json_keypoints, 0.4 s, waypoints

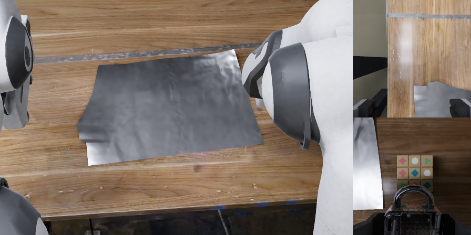R 476 -323 104, 1 0 -100, -1 -100 0, 52. L 420 251 294, 1 -1 -100, 100 0 1, 77. Camera -182 14 1080, 56 -5 -83, -9 -100 0
{"right": {"points": [475.4, -322.7, 224.3, 476.5, -287.3, 104.1, 475.5, -359.0, 104.4]}, "left": {"points": [419.3, 252.0, 414.5, 468.4, 251.4, 294.7, 371.6, 251.1, 294.2]}}

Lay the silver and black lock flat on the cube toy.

{"right": {"points": [478.5, -325.8, 224.5, 479.0, -310.4, 104.4, 478.9, -341.7, 104.5]}, "left": {"points": [419.1, 252.2, 414.3, 468.6, 251.7, 294.6, 371.4, 251.4, 294.0]}}
